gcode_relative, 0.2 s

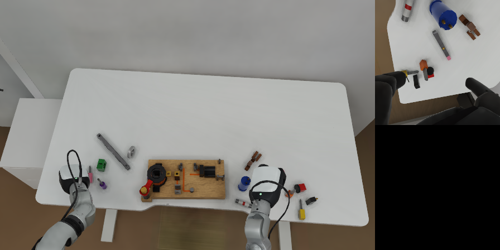R 308 -288 166, 29 -42 -86, 96 10 27, 84, tips -8 59 198, -15 164 200, -17 98 120, -37 101 116, -58 103 121. L 326 345 51, -5 24 -97, 97 25 1, 45, tips -6 74 201, -4 133 205, 5 92 124, 26 97 121, 46 101 126. Camera -3 -30 1193, 45 0 -89, 0 -100 0

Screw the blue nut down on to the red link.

T1 G91 G1 X0.0 Y0.0 Z0.0 A0.0 B0.0 C0.0 S89.7
T2 G91 G1 X0.3 Y0.1 Z0.1 A0.0 B0.0 C0.0 S52.3
